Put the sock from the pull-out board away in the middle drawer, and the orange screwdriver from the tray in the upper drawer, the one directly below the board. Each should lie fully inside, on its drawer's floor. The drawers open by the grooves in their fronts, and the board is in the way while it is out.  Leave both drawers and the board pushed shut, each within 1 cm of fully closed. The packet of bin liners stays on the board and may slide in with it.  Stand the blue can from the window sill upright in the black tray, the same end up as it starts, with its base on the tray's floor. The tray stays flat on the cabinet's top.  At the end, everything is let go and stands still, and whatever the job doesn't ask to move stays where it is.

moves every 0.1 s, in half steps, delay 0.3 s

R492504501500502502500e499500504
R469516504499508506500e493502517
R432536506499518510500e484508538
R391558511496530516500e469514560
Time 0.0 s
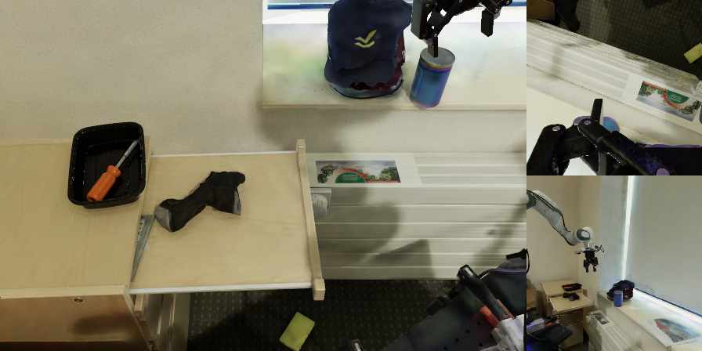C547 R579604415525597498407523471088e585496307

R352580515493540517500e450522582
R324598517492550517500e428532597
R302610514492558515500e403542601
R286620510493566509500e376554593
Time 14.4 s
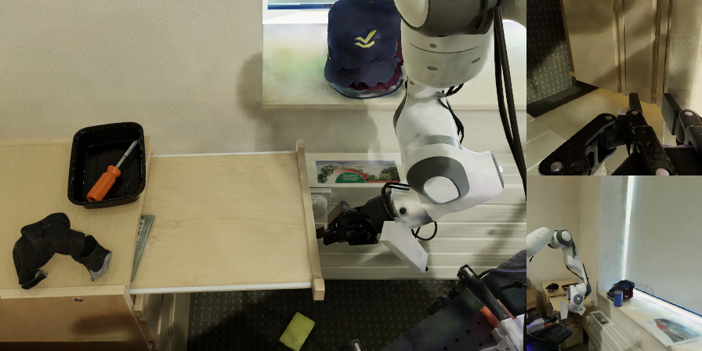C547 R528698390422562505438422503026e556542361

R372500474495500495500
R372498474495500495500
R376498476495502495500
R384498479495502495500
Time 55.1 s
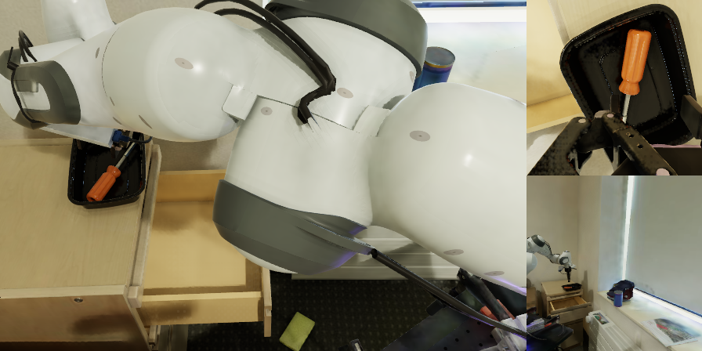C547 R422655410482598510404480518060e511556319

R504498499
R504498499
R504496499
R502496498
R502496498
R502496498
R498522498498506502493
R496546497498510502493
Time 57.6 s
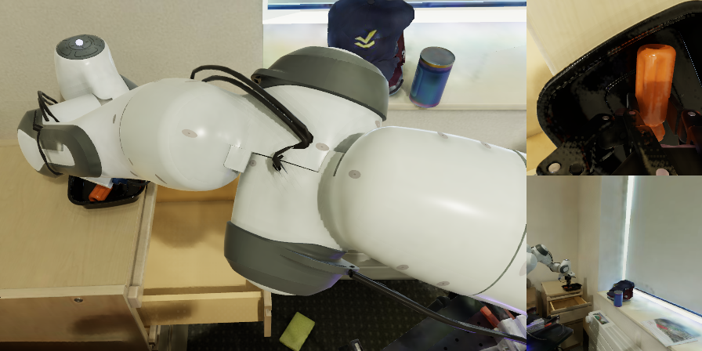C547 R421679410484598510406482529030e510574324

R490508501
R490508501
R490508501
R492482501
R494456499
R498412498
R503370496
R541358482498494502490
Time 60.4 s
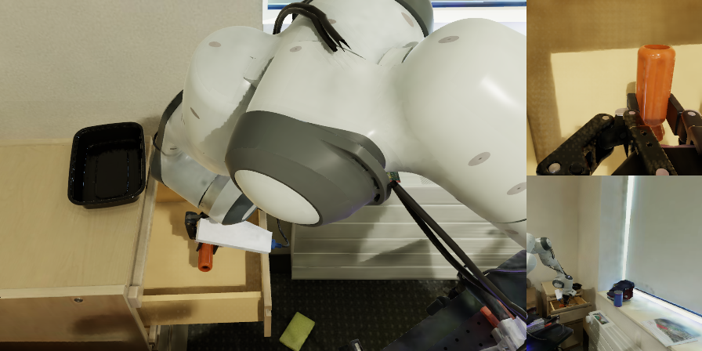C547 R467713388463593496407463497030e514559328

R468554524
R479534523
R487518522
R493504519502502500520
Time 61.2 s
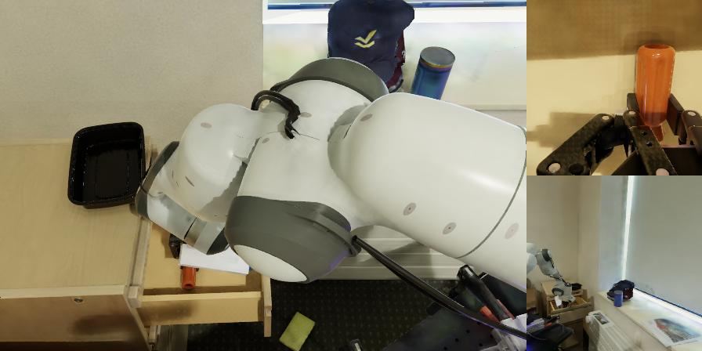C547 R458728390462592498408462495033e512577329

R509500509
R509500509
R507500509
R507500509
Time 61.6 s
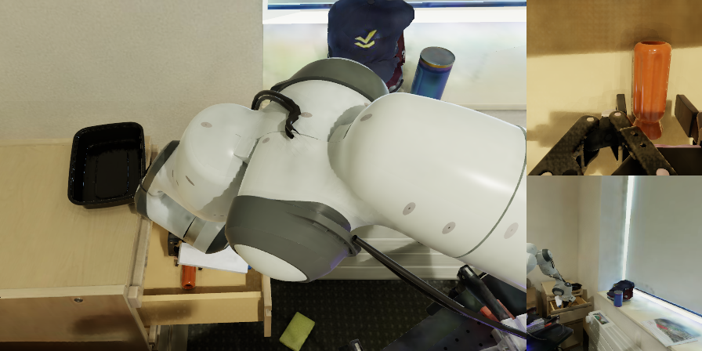C547 R457727390461592498408461496050e512578329

R507500509
R507500509
R507500507
R515478508
R521456507
R532416505
R545376498
R564350489500498502476
R582334475499496506476
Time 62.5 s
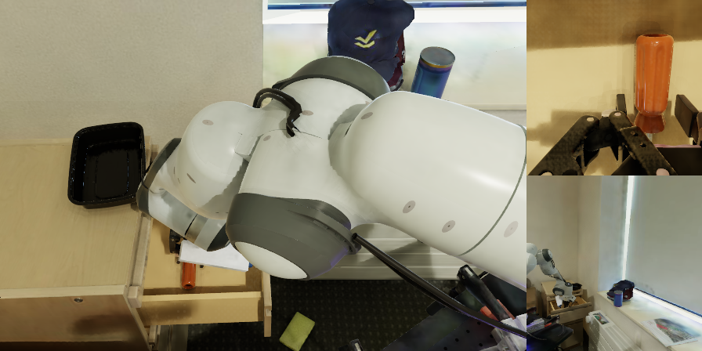C547 R458726392461592499408461497050e513576329

R611342455498498516479
R634354438494498525489
R654370427493498535500
R664378426494498542500
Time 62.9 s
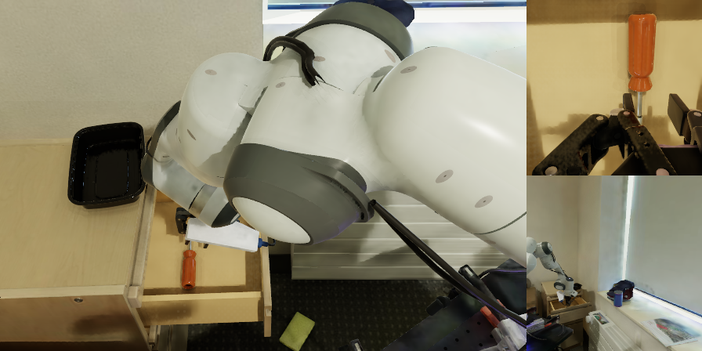C547 R466708395460592502408460497028e516559330

R655384431496500544500
R641388435498502542500
R605402444499502536500
R576416452502500531500
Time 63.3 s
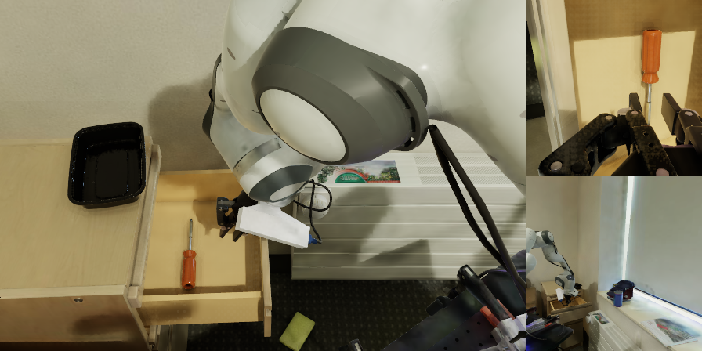C547 R485697389448586500414448499026e523542332

R537436465503500521500
R514452474504500513500
R501464482503500508500
R496472487503500507500
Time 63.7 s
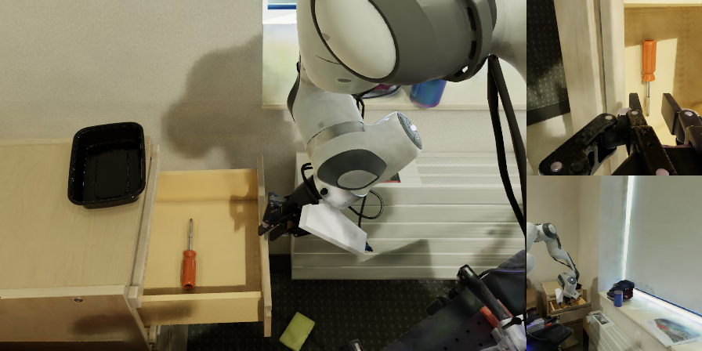C547 R503686383435576499424435501026e534530336

R495476489503498507500
R497478490503498505500
R499478490
R499478490
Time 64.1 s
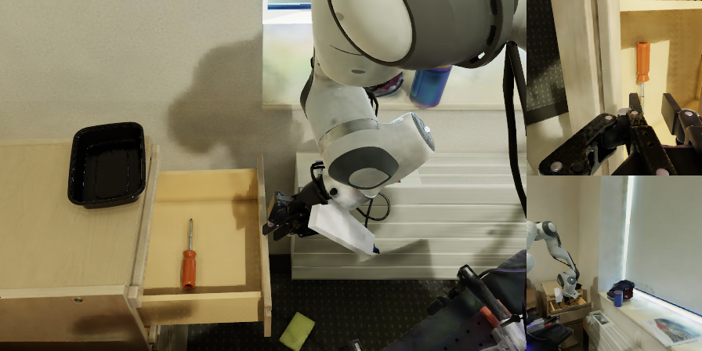C547 R503685382434575500425434501026e536528336

R499478490
R499478490
R499480490
R501484494
R500490498
R502496500
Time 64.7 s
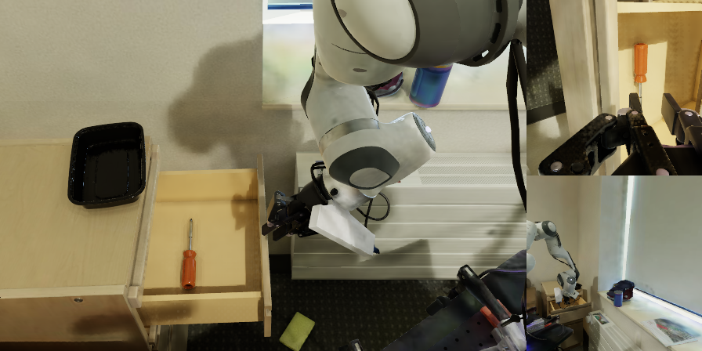C547 R503683381433575500425433500026e537527336

hold
hold
hold
R501500504
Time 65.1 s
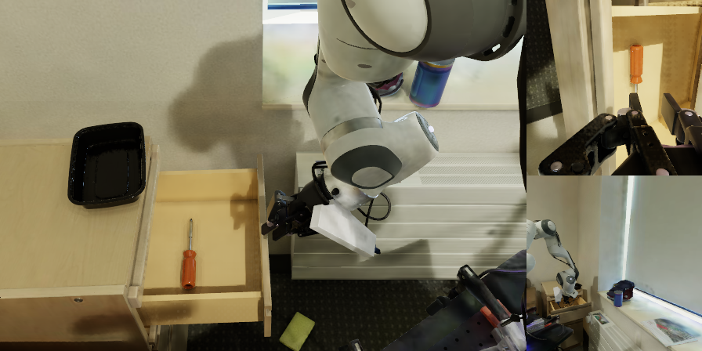C547 R503682381433574500426433499026e538525335

hold
hold
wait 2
R509524493499502504500
R518546486499502506500
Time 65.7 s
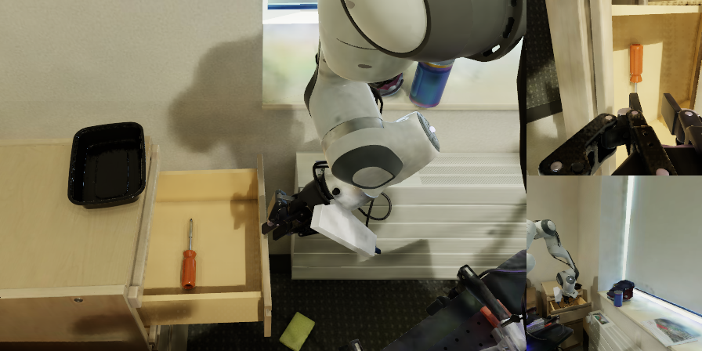C547 R503682381433574500426433499026e537526335

R538590473501502510500
R553626467500502512500
R562658464498502514500
R564676463498502514500
R540680471496500512500
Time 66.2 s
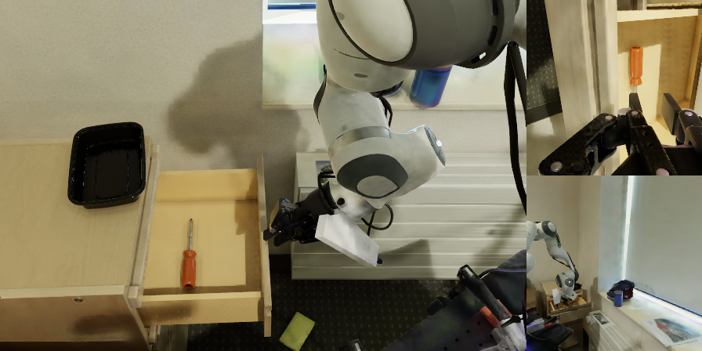C547 R504686378429571501429429499026e536530337

R517680478497500508500
R484648488
R457614490
R446574494
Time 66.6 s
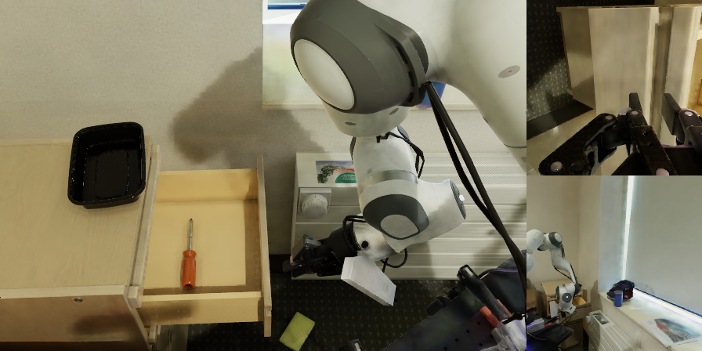C547 R514709372425566503434425500026e531550347

R444544496
R452528497
R456522496
R439520491495502495500
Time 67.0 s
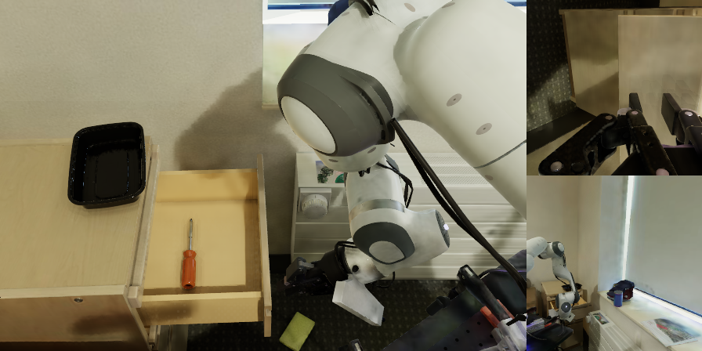C547 R509720371423564502436423499026e529563350

R415518490494502497500
R377514486494502499500
R347508484492502499500
R329506482492502499500
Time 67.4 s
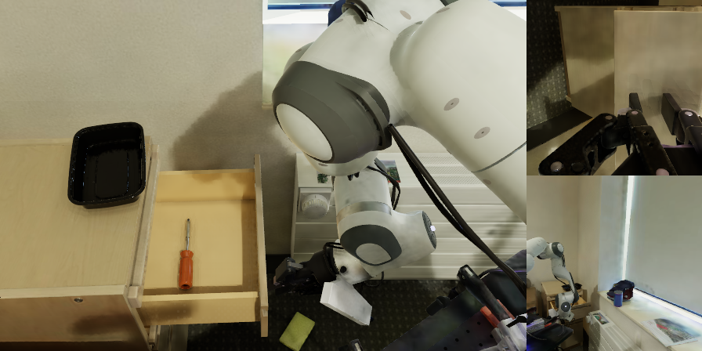C547 R503721372424565503435424498026e526563348

R321504480492500499500
R321502480492500499500
R325502481492502501500e460524444
R343504484492504501500e465528450
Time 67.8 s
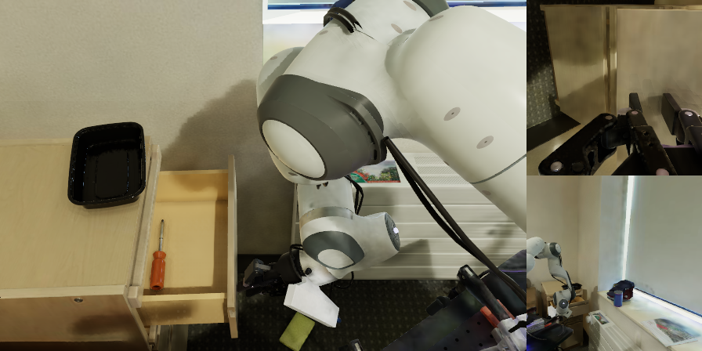C547 R486721371424565503435424498026e523563343

R359508486492504501500
R391516488492504499500
R416522492494504499500
R438526495494504499500
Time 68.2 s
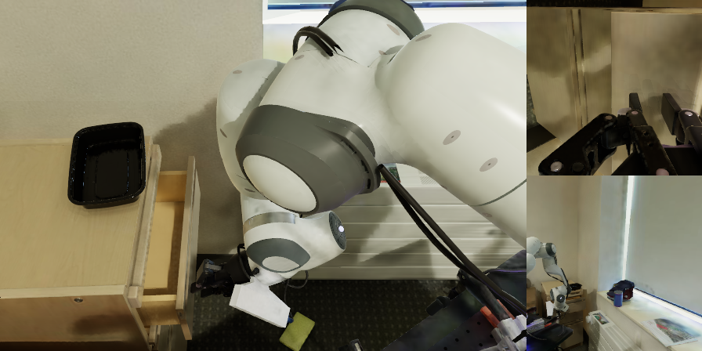C547 R460719369424565502435424497026e517564335

R450526497494504499500
R458526496492504499500
R462526497492506499500
R464526495492504497500
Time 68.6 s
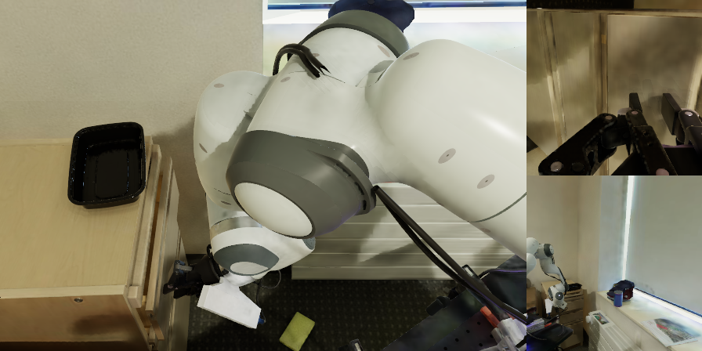C547 R450718369424565502435424497026e514566331

R465524493494504497500
R465524493494504497500
R465522491494504497500
R493514493492504499500
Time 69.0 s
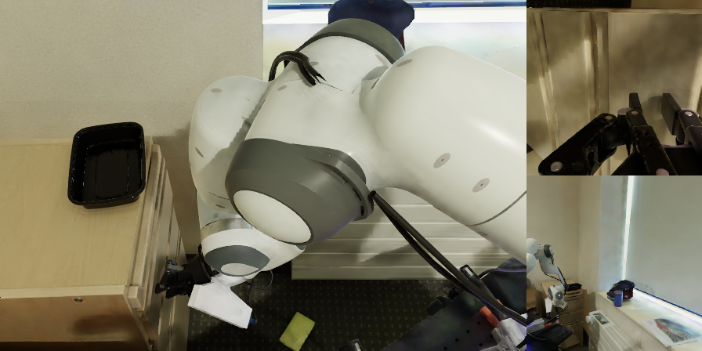C547 R446718369424565502435424497026e514567331

R517504492492504501500
R553486497492502499540
R591468503494502499540
R618428521495496493540e526406514
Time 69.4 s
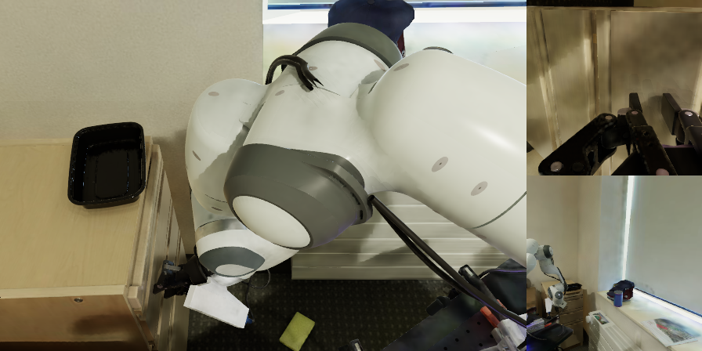C547 R446719369425566502434425497026e514567330

R630392535495492489540e541374512
R633360543494488485540
R631342543492488483533
R632336541492490483524
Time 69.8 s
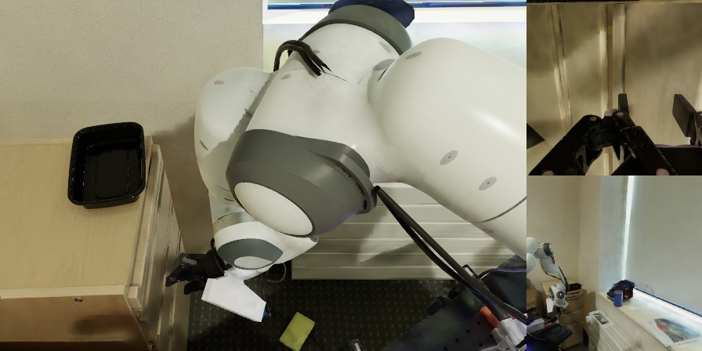C547 R459714374427568502432427495055e516560331

R634340539495490481515
R637350544497492479507
R639358548499492480500
R640366554503492478500
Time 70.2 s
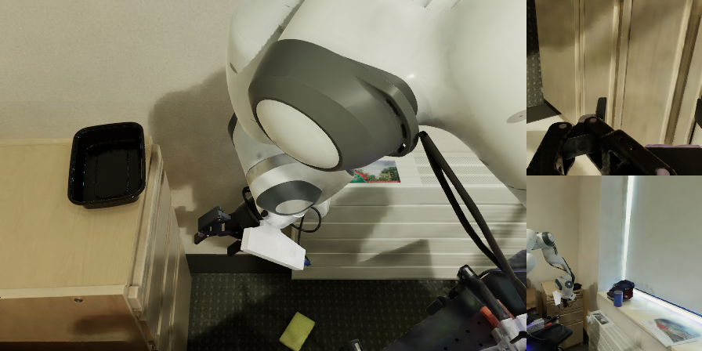C547 R475695384432573498427432490085e523543332

R641372563505494479500e590398479
R640378568509496479500
R639380574511496479500
R637386576513496478500
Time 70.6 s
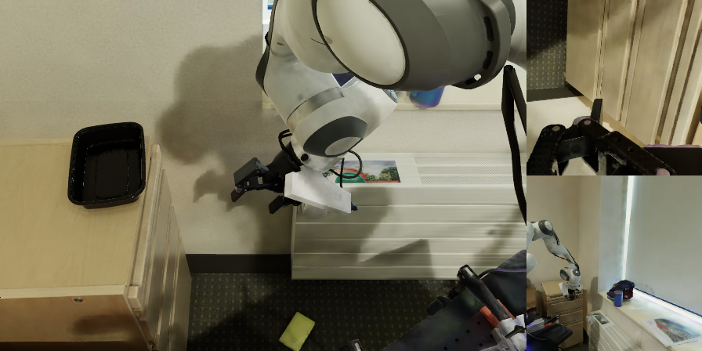C547 R495675394440580496421440484089e535525330

R634388580513496478500
R633392586518498476500
R635394590520498477500
R634394594520498477500
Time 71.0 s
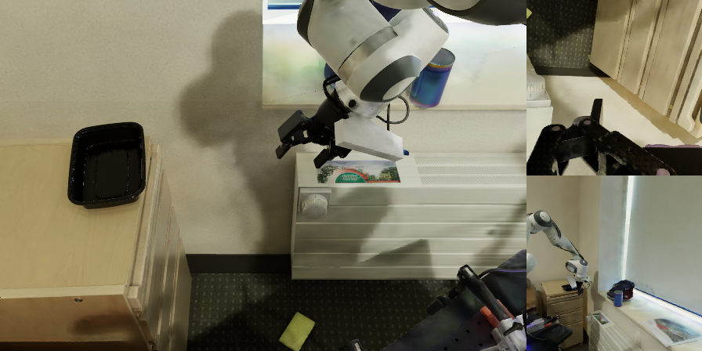C547 R520655408449586499416450477089e548513328

R633396598521498477500
R634396606521498477500
R635398614524498475500
R638404621524500473500
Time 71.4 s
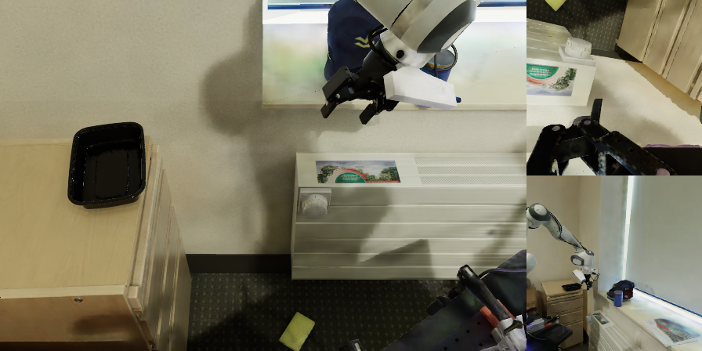C547 R539642419457590505413460472089e557507326

R644410626524500473500
R653426631522502471500
R661442634521500469500
R666474637519500464500
